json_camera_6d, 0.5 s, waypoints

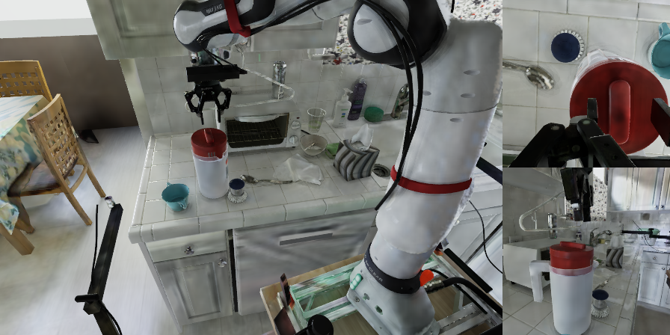R -128 -150 825, 0 84 54, -96 15 -23, 46. Camera 925, 0 -78 -63
{"arm": {"position": [-0.128, -0.150, 0.825], "rotation": [0.279, 0.519, -0.808, -0.960, 0.154, -0.232], "gripper": 0.046}}

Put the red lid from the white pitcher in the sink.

{"arm": {"position": [-0.145, -0.128, 0.873], "rotation": [0.300, 0.516, -0.802, -0.954, 0.184, -0.238], "gripper": 0.046}}
